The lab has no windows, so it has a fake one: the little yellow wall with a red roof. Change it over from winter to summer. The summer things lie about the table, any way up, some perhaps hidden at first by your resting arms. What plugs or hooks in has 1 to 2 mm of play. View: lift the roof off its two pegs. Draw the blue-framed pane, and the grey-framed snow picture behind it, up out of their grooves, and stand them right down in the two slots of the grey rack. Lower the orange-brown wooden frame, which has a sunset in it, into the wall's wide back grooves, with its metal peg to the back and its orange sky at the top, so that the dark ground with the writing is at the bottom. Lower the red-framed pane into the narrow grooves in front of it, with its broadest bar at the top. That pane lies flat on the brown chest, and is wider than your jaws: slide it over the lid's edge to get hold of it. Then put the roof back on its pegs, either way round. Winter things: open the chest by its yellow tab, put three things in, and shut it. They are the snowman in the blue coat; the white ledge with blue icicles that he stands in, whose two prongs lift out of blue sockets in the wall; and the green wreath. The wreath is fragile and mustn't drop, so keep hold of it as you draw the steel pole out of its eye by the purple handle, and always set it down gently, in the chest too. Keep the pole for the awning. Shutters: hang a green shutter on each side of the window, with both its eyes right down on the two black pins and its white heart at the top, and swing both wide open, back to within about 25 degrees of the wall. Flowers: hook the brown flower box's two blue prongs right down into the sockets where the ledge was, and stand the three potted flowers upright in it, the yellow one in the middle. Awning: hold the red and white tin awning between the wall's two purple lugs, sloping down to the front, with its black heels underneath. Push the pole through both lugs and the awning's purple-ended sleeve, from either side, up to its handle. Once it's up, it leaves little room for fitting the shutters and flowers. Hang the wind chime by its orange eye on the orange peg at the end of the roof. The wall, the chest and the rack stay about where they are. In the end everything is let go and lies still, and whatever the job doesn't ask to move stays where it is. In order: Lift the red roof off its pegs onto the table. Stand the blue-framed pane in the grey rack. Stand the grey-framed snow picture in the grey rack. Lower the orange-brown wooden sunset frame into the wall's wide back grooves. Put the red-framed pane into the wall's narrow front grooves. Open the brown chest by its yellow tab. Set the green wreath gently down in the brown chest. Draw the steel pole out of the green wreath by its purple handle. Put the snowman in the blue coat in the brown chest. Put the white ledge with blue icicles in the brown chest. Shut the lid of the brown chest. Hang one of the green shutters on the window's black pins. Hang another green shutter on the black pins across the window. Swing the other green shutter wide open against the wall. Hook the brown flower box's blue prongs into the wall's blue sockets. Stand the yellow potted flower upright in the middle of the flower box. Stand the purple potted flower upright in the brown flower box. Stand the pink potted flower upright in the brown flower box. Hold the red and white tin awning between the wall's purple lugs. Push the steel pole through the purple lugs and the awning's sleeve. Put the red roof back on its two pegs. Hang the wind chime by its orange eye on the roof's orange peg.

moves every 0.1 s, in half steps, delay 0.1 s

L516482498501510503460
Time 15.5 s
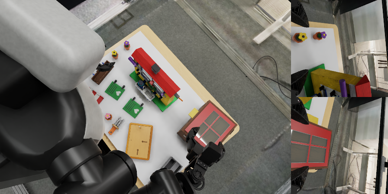C576 R568727271547560564581499442093e460676198 L462751368571556543549504413092e357665300

L531464497501520506460
L549440499503528507461e469496583
L557432497502534508479e474500600
L564424497503538507493
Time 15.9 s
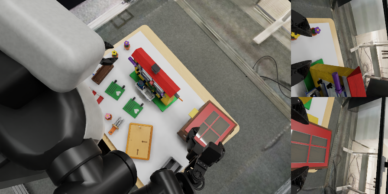C576 R568727271547560564581499442093e460676198 L469742367573562529532506405049e354665311

L564424497503536507500
L560426499504536508500
L562428498503536507500
L559436491503536507500
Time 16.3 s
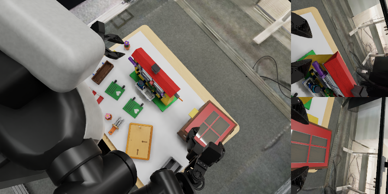C576 R568727271547560564581499442093e460676198 L480729365574567509506507400048e357667331

L555440489503536507500
L553448482502536508500
L551452481504536508500
L549460473504536508500
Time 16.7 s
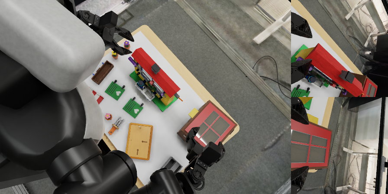C576 R568727271547560564581499442093e460676198 L490719361569572491479507402048e367669351

L544468470502536508500
L541474467502536508500
L538480468503536509500
L537484460502536511500
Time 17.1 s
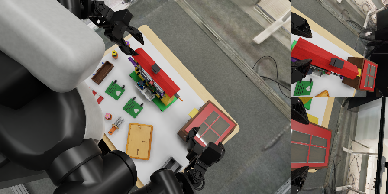C576 R568727271547560564581499442093e460676198 L499714354559576474454505411048e381666367

L533488462503534509500
L522494478502520504500
L517496482501516506500
L516498477500518507500
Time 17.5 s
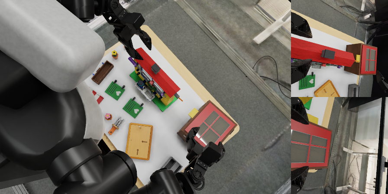C576 R568727271547560564581499442093e460676198 L503712347549579464439503421048e392663376

L519494479502518504500
L515496481501516503500
L509498489501508503500
L507498493501506503500
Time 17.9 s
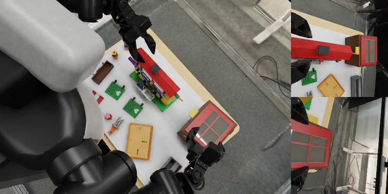C576 R568727271547560564581499442093e460676198 L506711344544581460431502428048e399661379

L508498488501508503500
L511498488501510503500
L509498487501510503500
L509498489501508503500
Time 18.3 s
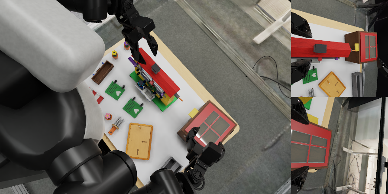C576 R568727271547560564581499442093e460676198 L507711342539582458427500432048e403660380

L506498492
L505498496
hold
hold
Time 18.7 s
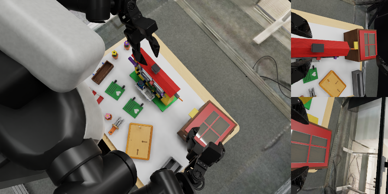C576 R568727271547560564581499442093e460676198 L508710341538582457425500434048e405660380

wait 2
L507520493
L514534486
L512536482
L505520489
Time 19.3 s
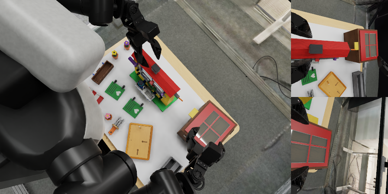C576 R568727271547560564581499442093e460676198 L511715339538582457425500434048e407662379

L504516491
L508518491
L506520487
L504516491
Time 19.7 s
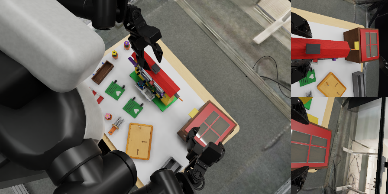C576 R568727271547560564581499442093e460676198 L512718337538582457425500434048e408663377

L504514491
L503510495
L503510495
L504512493
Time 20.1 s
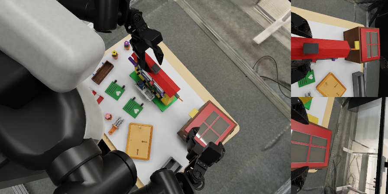C576 R568727271547560564581499442093e460676198 L513720336538582457425500434048e409664376

L503512492
L501508496500502500482
L500504500500502500482
L500502500500500500487
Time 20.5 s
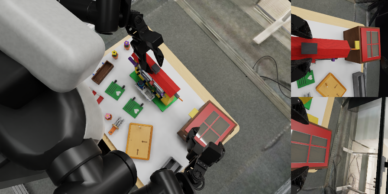C576 R568727271547560564581499442093e460676198 L513722335537582457425499434035e410665376

hold
hold
hold
hold
L500498500500500500469
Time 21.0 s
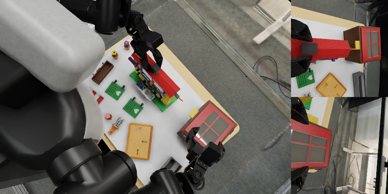C576 R568727271547560564581499442093e460676198 L513722335537582457425500434031e410665376

L498498499500500500469
L500500500500500500476
L500500500498500499476
L500500500498500499476
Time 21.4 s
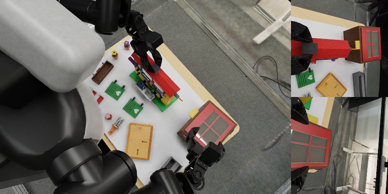C576 R568727271547560564581499442093e460676198 L513722335538582457425500434025e409665376

hold
hold
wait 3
L500476500
L500454500
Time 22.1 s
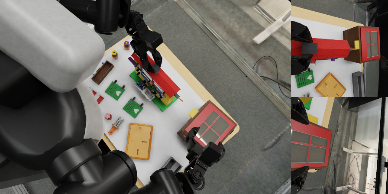C576 R568727271547560564581499442093e460676198 L513721335538582457425499434025e409664376

L505450511499500497490
L512462525501496498490
L516470549501490498490
L524470562501488498490
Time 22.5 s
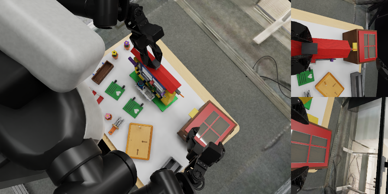C576 R568727271547560564581499442093e460676198 L514713339539581457427499432024e410662378

L518478555501490498490
L519492554501490498490
L519504561501488498490
L519528558501488498490
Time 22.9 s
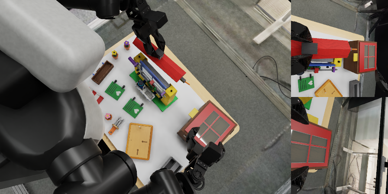C576 R568727271547560564581499442093e460676198 L518712351542582461433499426025e410661379

L515550546501492498490
L505546525
L506546516499496502490
L509558516
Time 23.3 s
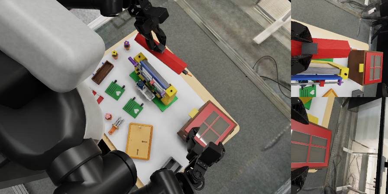C576 R568727271547560564581499442093e460676198 L520721359545581463436500423025e409663378

L505570518499496502490
L504570519500494500490
L507568519
L505568518499496502490
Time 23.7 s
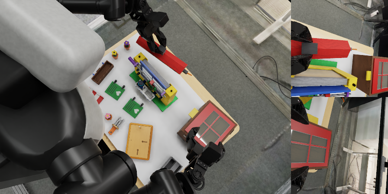C576 R568727271547560564581499442093e460676198 L521735363546581464439500421024e410666374

L507568519499494502490
L508568517
L507568519500496500490
L507570519
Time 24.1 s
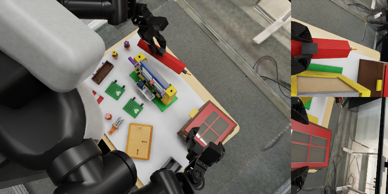C576 R568727271547560564581499442093e460676198 L522749368547581466442500419024e414669371

L508568517502496501490
L508562517501496503490
L509532508
L508526506500498500490
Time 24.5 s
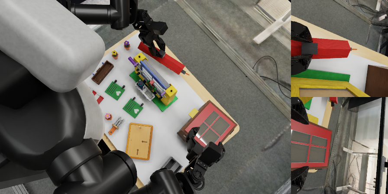C576 R568727271547560564581499442093e460676198 L522761372547582467444499417024e419671368

L509528504
L505530503
L505522503
L509512501
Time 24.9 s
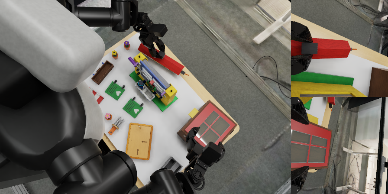C576 R568727271547560564581499442093e460676198 L523767373547582467444499417024e422671366

L507510500
L508510498
L506510499
L507508497
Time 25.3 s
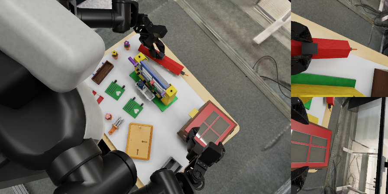C576 R568727271547560564581499442093e460676198 L523770373547582467444499417024e424672365

L508508498
L507508497
L507502497
L506500499
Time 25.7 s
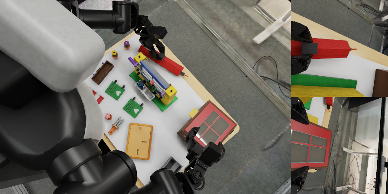C576 R568727271547560564581499442093e460676198 L523772373548582467444499417024e426672364

L506500499
L504500498
hold
hold
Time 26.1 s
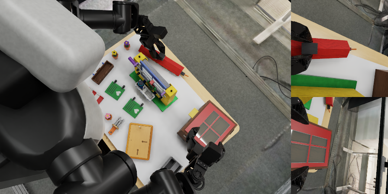C576 R568727271547560564581499442093e460676198 L524772373548582467444499417025e426672364

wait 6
L501500498500500500518
L500500500500500500518
L500498500500500500515
L499498502500498500506
hold
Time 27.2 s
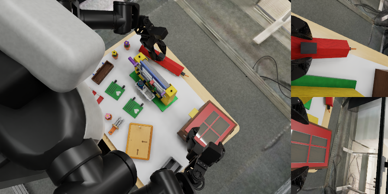C576 R568727271547560564581499442093e460676198 L524771372548582467444499417041e426672364

L495502504
L497500505
L498500506
L499500504
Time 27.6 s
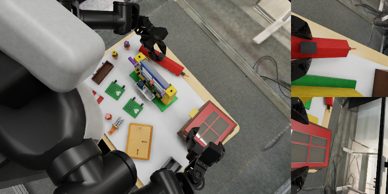C576 R568727271547560564581499442093e460676198 L524772372547582468444499417041e426672364

hold
hold
hold
R489502512497490501460 L492484509
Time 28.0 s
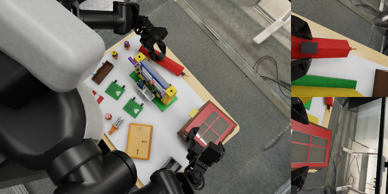C576 R568727271547560564581499442093e461676197 L524772372548582468445499417041e425672364

R479504524493480500460 L483468515
R469506535488472499460e549482451 L475460519
R462506542488468499460e559478448 L473458516
R456506545488464499467 L483476508
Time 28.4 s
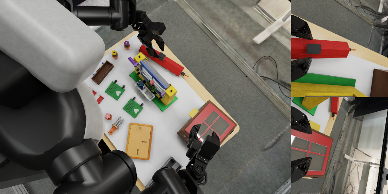C576 R563728277536565568590495457045e468674192 L520764376548582468445499417041e419671367

R451506549487464501478 L493494503
R454498554488464499489 L497502498
R453492560489464498500 L497502498
R454492558488466499500
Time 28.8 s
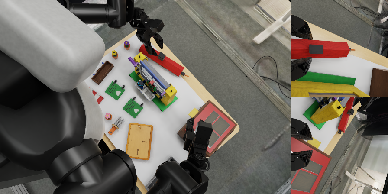C576 R553729287517571568598493482023e480671187 L520763376548582468445500417041e417671368

R450488560488466499500
R469488542494478498500
R468488544497478498500
R459492547491472499500
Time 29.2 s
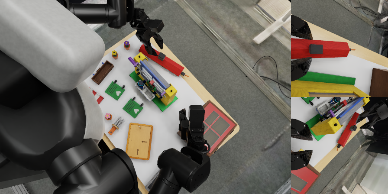C576 R545728296505576565600493501022e492671188 L519763376548582468445500417041e417671368

R467490543494478498500
R468488544494478498500
R455490549491472499500
R468488544494476498500
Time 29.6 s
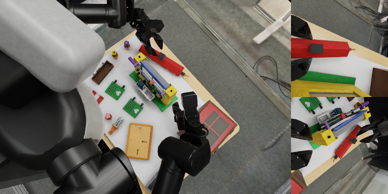C576 R536727305493580560598494520022e503671194 L519764376548582468445499417041e417671368

R467490543494476498500
R462492547489474498500
R469492539494478498500
R471490543494478498500
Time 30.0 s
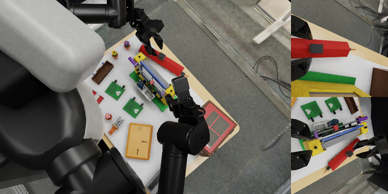C576 R528725314484582554593495536022e513671203 L519764376548582468445499417041e417671368

R462494547489474498500
R468488544494478498500
R473492537494480498500
R474494535494480498500
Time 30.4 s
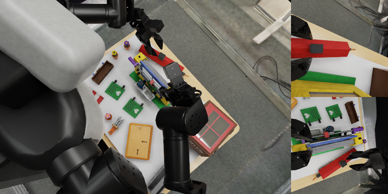C576 R521724321476586545586497550022e521670213 L519764376548582468445499417041e417671368

R474492535496482499500
R481494528496486499500
R489496517498492499500
R493496514498494499500
